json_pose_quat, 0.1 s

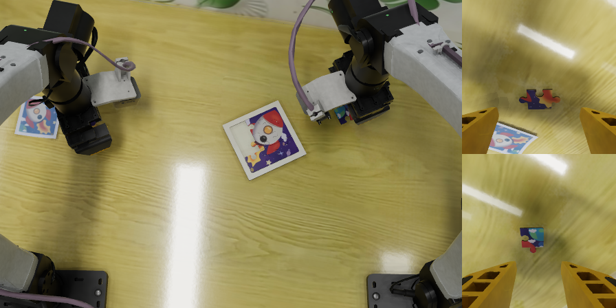R 318 -192 55, 5 -2 -100, 91 41 4, 43. L 288 255 34, -1 0 -100, -91 -41 1, 84. Camera -6 -9 857, 27 2 -96, 1 -100 -2
{"right": {"position": [0.318, -0.192, 0.055], "rotation": [0.025, 0.545, 0.838, 0.006], "gripper": 0.043}, "left": {"position": [0.288, 0.255, 0.034], "rotation": [0.004, 0.838, -0.545, -0.004], "gripper": 0.084}}

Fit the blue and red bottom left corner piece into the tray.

{"right": {"position": [0.313, -0.197, 0.034], "rotation": [-0.003, 0.545, 0.838, -0.009], "gripper": 0.044}, "left": {"rotation": [0.004, 0.839, -0.544, -0.004]}}
